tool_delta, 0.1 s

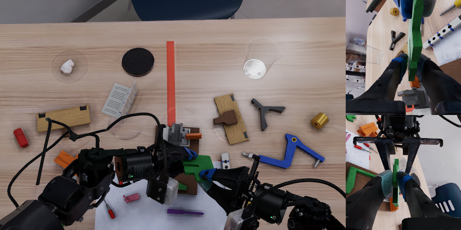R 54 664 112, -90 16 40, 16 -74 65, 6. L 42 700 156, 91 36 19, -16 74 -65, 7. Camera 814, 0 94 33, 100 0 0

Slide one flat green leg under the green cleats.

R500500500500500500494 L500501500500500500511
